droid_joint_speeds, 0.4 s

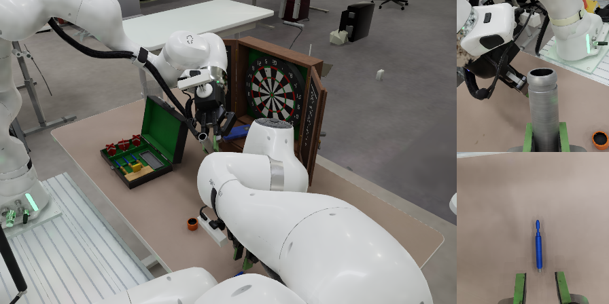R joints 76 -56 -64 -158 -46 108 -123, 290 -324 49, -18 1 -98, 5 100 0, 25. L joints -35 17 0 -102 -63 100 138, 368 -119 215, -57 -67 -47, -65 72 -24, 22. Camera -81 -697 720, 54 61 -58, 75 -66 0

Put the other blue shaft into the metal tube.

[0.03, 0.07, -0.14, -0.06, -0.10, 0.14, 0.02, 0.71, 0.00, 0.00, 0.00, 0.00, 0.00, 0.00, 0.00, 1.00]
